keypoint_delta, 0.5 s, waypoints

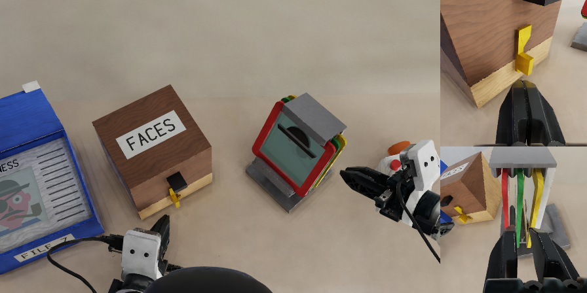R 198 733 329, -75 32 58, 66 42 62, 12. L -82 815 282, 24 26 94, 97 0 -25, 0. Camera 859, 1 89 45, 100 -1 0

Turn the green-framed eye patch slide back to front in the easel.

R474500525505500505499497499 L500499500500499500500499500
